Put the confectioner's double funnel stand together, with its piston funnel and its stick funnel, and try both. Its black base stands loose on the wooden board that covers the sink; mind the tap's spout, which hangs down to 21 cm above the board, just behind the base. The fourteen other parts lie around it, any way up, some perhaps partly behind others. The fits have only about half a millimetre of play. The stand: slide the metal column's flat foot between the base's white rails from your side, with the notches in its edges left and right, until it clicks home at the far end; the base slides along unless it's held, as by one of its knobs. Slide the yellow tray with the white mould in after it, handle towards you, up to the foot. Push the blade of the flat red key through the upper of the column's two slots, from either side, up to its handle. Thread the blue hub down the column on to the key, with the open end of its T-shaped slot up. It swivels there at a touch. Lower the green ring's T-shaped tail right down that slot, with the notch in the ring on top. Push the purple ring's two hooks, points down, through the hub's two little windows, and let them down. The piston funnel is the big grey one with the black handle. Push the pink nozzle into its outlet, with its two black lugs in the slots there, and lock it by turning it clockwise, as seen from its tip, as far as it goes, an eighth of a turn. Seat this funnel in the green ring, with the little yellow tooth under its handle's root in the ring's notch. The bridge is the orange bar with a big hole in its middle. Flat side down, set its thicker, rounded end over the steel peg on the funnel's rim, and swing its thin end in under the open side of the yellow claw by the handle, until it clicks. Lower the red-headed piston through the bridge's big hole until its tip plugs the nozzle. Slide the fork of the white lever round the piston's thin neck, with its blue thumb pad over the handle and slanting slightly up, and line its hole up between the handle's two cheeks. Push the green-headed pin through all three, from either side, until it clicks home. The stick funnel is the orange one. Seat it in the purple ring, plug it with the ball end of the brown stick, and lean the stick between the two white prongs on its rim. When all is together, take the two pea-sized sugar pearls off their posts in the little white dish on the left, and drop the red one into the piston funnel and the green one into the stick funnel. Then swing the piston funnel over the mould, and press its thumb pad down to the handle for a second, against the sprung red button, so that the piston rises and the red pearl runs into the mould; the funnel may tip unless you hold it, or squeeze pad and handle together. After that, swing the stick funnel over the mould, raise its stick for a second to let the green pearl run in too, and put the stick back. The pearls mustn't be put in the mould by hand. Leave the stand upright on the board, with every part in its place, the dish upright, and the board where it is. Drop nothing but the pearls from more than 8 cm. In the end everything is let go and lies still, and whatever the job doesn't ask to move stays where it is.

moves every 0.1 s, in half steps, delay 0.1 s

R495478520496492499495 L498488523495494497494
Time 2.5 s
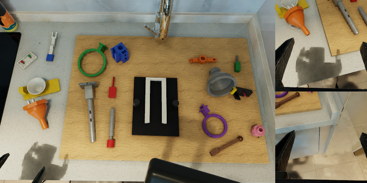C569 R593640214521546586597498477093 L433641257523545586597500474093

R492454538494484500495 L496474547491488496494
R495456535496486499500 L500480537489494499500
R493460541496486499490 L505492542487494499490
R491458552494484500490 L509492556487490497490
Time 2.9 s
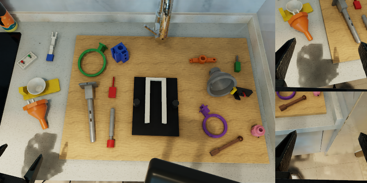C569 R590634220512551585599497488084 L432637264519548586598496481083

R493450564493482498495 L510494568485488500494
R494464545496486499500 L506500546488490503500
R494474547496488499493 L510510545488492503492
R487474559496484499493 L525510555490492501492
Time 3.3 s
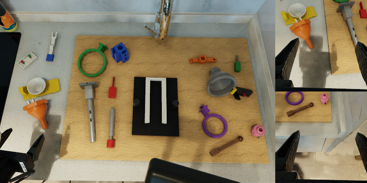C569 R589628230504555584600496498077 L433636274512553584599494490075

R487472572494482500500 L531514566488492501500
R487478551496486501500 L526516543488498501500
R488484553498488499493 L523522539490492503492
R484486562498484499493 L531522545492490502492
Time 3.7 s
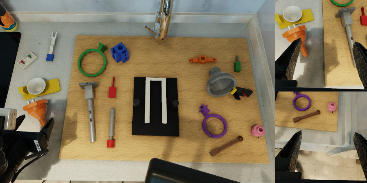C569 R587625241496558581600496508070 L437637284506557582600493497068

R477488575494480500500 L545530552490494503500
R489490553496488499500 L530526535491496505500
R483494552498488499494 L535532528493496506493
R478500558496484499494 L541536528495492505493
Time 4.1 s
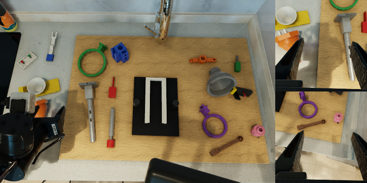C569 R582624254486562577598497520063 L445642293500560580600494504059

R472502572496480499500 L554546531493492504500
R483500550498488499500 L539536521493496504500
R478504548498488501494 L537540515495498505492
R470508556498486499494 L540544516497494505492
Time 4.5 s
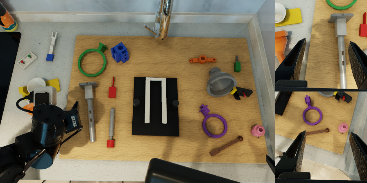C569 R579625263480564574596497529059 L451648296496562578600496509054

R464514566496482499500 L550556515495496505500
R475508546498488501500 L534542509495498505500
R474512542500488500494 L525540510497498505500
R466518549499486498494 L523540515
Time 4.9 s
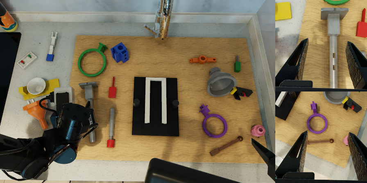C569 R573628273473566570593498538053 L458655299492563577599498512050

R458526557498484499500 L527548515497498503500
R469516539498488501500 L517538508497498505500
R468518536500488500494 L508526512
R459524540500486500494 L502522516
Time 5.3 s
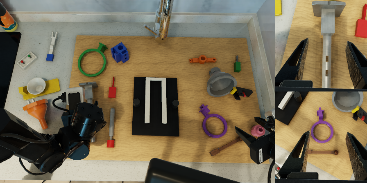C569 R566633281467568566589498546048 L462662301490563577599499513050

R450534545498484499500 L499522519
R467524532498488501500 L498516515
R466522528500490500494 L498508509
R459528532500488500494 L499500504
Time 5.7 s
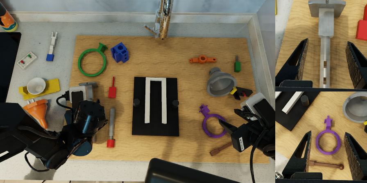C569 R557641288461569560584499555041 L462665303490564576599499513050

R447540535500486500500 L499498502
R465528524500490500500 L499498502
R465526522500490500500 L499498504
R457530526502488499500 L499498502
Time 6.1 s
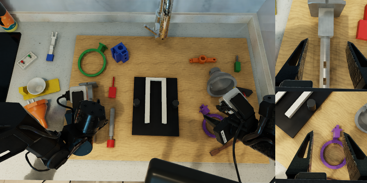C569 R550647292457570557580500560039 L462665303490564576599500513050

R447544525500486500500
R463534516498492501500
R469524517500494500500
R470520519502494499500
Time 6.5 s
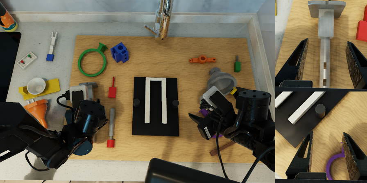C569 R541655295453571552575501566039 L462665303490564577599499513050

R469522517502494499500
R476522513502494499500
R483514513
R487508514
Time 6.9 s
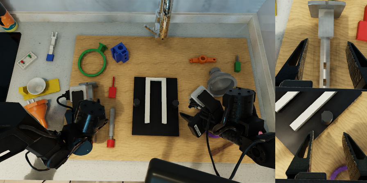C569 R536660297452571551573501569039 L462665303490563577599499513050

R489506513
R493506512
R493506512502498499500
R493506512
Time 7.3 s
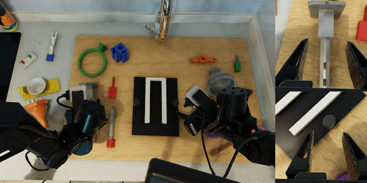C569 R534662298451571551572501569039 L462665303490563577599499513050

R492504510
R496502507
R499498504
R502494506
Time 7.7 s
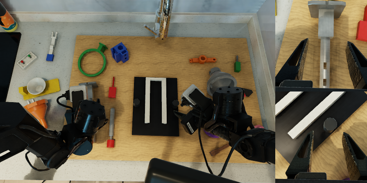C569 R533664299451571550572501569039 L462665303490563577599499513050

R501494504
R501494504
R501494504
R501496504
R501498504
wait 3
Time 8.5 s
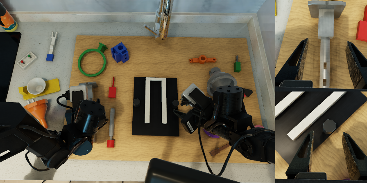C569 R533663299451571551572500569039 L462665303490563577599499513050

hold
R496510509 L499510513
R494518516 L498518521
R494522514 L497520519499498502500
R492518510 L498518515
R492514510500502500500 L500514515
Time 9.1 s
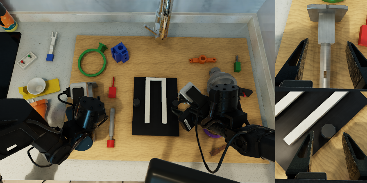C569 R532666302451571551572500570039 L462668307490564577599500514050

R492512508 L497514513
R493510506 L499510511
R491508506 L498510509
R492510508 L499510511
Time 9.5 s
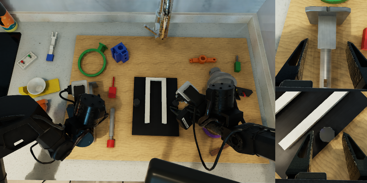C569 R531668304452571551572499569039 L461670309489564576599500514050

R491512506 L499510511
R493508504499500502469 L500508506500500500460
R496502501501500502469 L501504502500500500460
R498500501500500500483 L500502500500500500474
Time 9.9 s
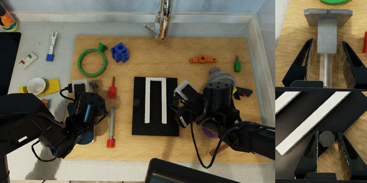C569 R530669304451571551572500569020 L461671311489564577599500514024

R501498502500502500489 L500502500500500500487
R501498502500502500489 L500502500500500500487
R501500502500502500489 L500502500500500500487
hold
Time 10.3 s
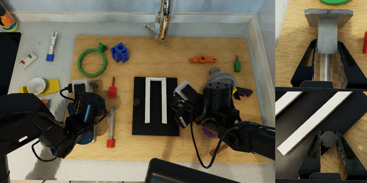C569 R530669304451571551572500569020 L461671311489563577599500514024

L500500500
L500500500
hold
L502480499
L501458498
L511442493496494493490
L523426494495486481490
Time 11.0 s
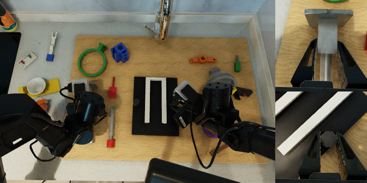C569 R530669304451571551573500569020 L460669308487568573599502515024

L541428491488482472490
L550436484482478465490
L560446477475474461490
L566454469468470459490
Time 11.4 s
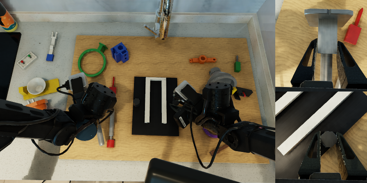C569 R530669304451571551573500569020 L470660302493583555591482537024

L570458468465468456490
L572462468465468454490
L572468466465468456490
L572472466465468456490
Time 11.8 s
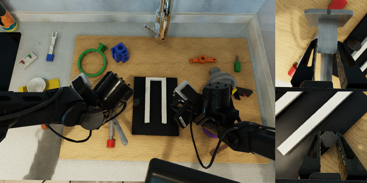C569 R530669304451571551573500569020 L484655294511594531570471566024

L571476464463468454490
L569478465463468454490
L569484465463466454490
L571486464465466454490
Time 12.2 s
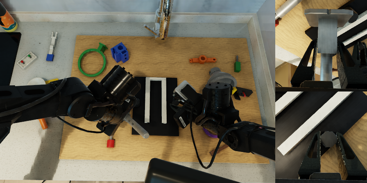C569 R530669304451571551573500569020 L496653287533594512544474586024

L571490464465468454490
L569494463463468454490
L564502470466470458490
L559508474469474461490
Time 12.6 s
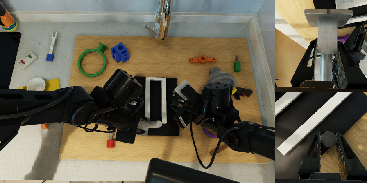C569 R530669304451571551573500569020 L510653280560580500513491599024

L544518486478480473490
L528526496487488483490
L515520502495494491490
L505512503
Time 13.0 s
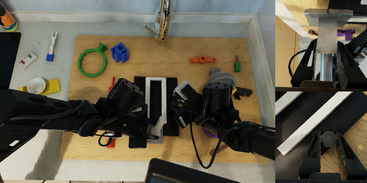C569 R530669304451571551573500569020 L516659278570572497503502600024

L503506503
L504502505
L503498503
L502492501
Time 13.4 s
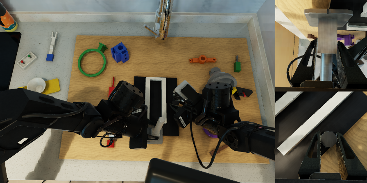C569 R530669304451571551573500569020 L516661278569572497502502600024

L504488501
L505486503
L505486503
L505486503
L504488505
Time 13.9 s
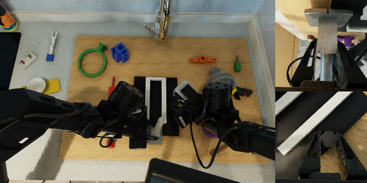C569 R530669304451571551573500569020 L516661278569572498502502600024

L503490503
L503494503
L501496502
hold
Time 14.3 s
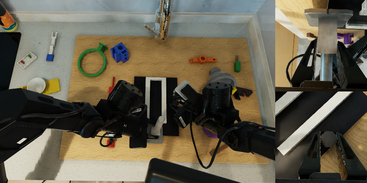C569 R530669304451571551573500569020 L516660279570571498502501600024

hold
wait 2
L503506503502502499490
L504510505
L504516507501502498490
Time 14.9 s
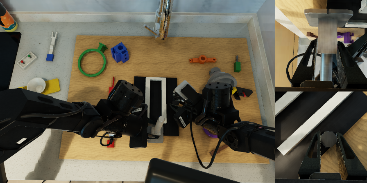C569 R530669304451571551573500569020 L517660279571570498503500600024

L501514504
L499514504
L500514506500500500490
L502512506500500500514
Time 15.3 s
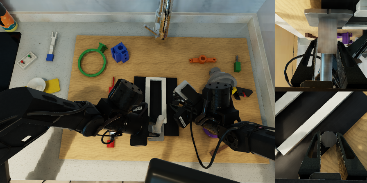C569 R530669304451571551573500569020 L517661281572569499503499600024

L499510504501500502506
L498510509
L494514510
L495514512
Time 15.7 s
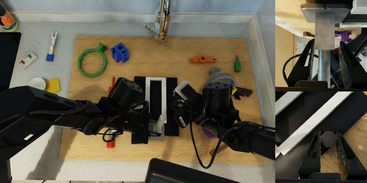C569 R530669304451571551573500569020 L518661282573568498504499600030

L496514516
L495514520
L496514522
L495514526501496504500
